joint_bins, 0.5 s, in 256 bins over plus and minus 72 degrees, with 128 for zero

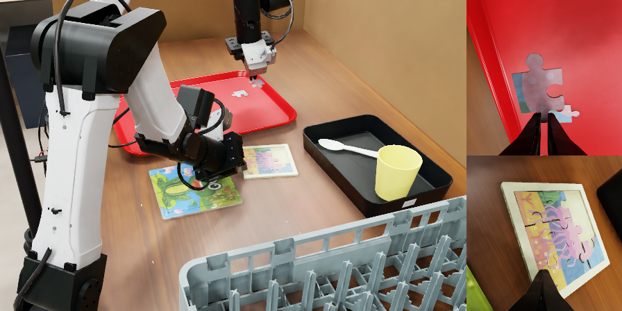R joints 52 116 49 26 23 -29, 330 79 18, 71 33 -62, 69 -45 56, 0. L joints 13 124 102 -62 -1 104, 435 341 82, 11 3 -99, -99 3 -11, 7. Camera 101 -631 570, 23 78 -58, 96 -28 0

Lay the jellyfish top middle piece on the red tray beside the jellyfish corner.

128 128 128 128 128 128 0 132 134 128 130 127 129 4
